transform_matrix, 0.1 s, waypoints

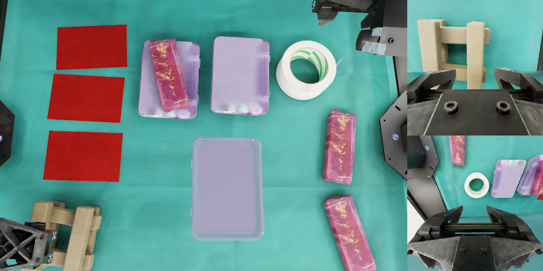R 159 -231 189, 1 1 -100, 4 100 2, 65. L -182 284 110, -1 0 -100, 8 100 0, 52. Camera -134 10 680, 21 -3 -98, 0 -100 3
right matrix: -0.999 0.037 0.010 0.159 0.037 0.999 0.015 -0.231 -0.010 0.015 -1.000 0.189; gripper: 0.065
left matrix: -0.997 0.079 -0.007 -0.182 0.079 0.997 -0.002 0.284 0.007 -0.003 -1.000 0.110; gripper: 0.052

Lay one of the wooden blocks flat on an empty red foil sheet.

right matrix: -1.000 -0.001 -0.004 0.162 -0.001 1.000 -0.004 -0.231 0.004 -0.004 -1.000 0.194
left matrix: -0.996 0.084 -0.009 -0.182 0.084 0.996 0.002 0.285 0.009 0.001 -1.000 0.102; gripper: 0.051
